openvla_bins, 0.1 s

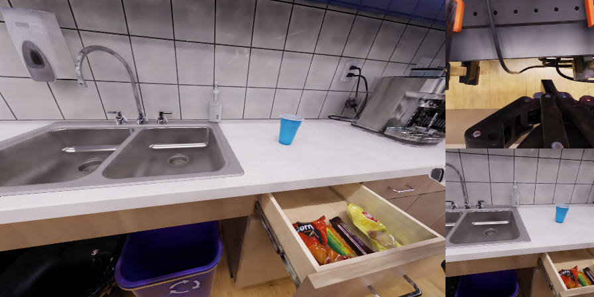R 383 240 216, 3 98 18, -98 6 -19, 0. Camera 441, 5 -89 -46

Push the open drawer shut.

128 139 133 132 128 129 0
